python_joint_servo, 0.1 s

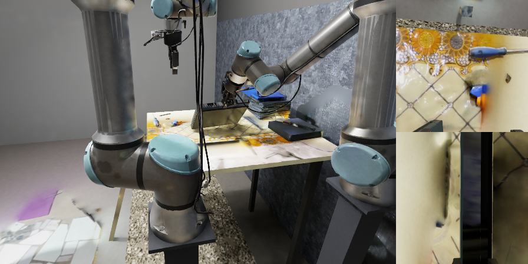R joints 114 -81 124 -169 -100 -76, 498 21 163, 59 8 -80, -80 -10 -59, 24. L joints 69 -85 91 -107 -86 68, 593 240 308, 20 0 -98, 98 3 20, 72. Camera -443 336 462, 89 -18 -41, -20 -98 0
right.servo_j([1.998, -1.410, 2.166, -2.942, -1.748, -1.325])
right.gripper.move(0.024)
left.servo_j([1.212, -1.475, 1.584, -1.864, -1.501, 1.187])
left.gripper.move(0.072)

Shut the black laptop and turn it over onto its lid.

right.servo_j([2.025, -1.382, 2.268, -3.171, -1.792, -1.325])
right.gripper.move(0.000)
left.gripper.move(0.073)
